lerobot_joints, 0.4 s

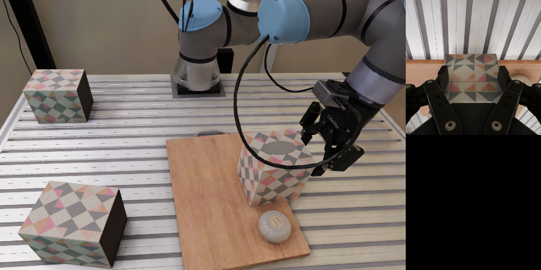R joints 104 -81 119 -125 -105 -80, 432 176 93, 2 -26 -97, 100 6 0, 71. Camera 764 -120 512, -70 14 -70, 14 99 6
{"j1.pos": 103.6, "j2.pos": -80.5, "j3.pos": 118.6, "j4.pos": -125.2, "j5.pos": -104.7, "j6.pos": -80.4, "grip.pos": 81}

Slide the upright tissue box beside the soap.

{"j1.pos": 98.8, "j2.pos": -82.1, "j3.pos": 123.0, "j4.pos": -129.1, "j5.pos": -104.8, "j6.pos": -85.4, "grip.pos": 81}
